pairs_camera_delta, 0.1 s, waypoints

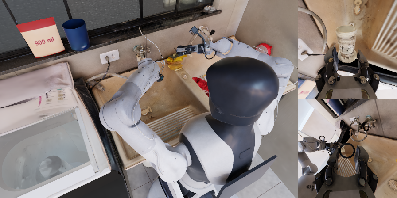R 167 -281 1138, -99 6 9, 8 -17 98, 47. L -57 -61 1125, -22 27 94, 37 91 -18, 60. Camera 1261, 0 -62 -78

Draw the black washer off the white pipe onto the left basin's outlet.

R: position x=+18 y=-32 z=-4 rotation rx=+4.2 ry=+2.0 rz=-0.7 grip=-11 | L: position x=+0 y=+0 z=+0 rotation rx=-0.1 ry=-0.6 rz=-0.1 grip=-41
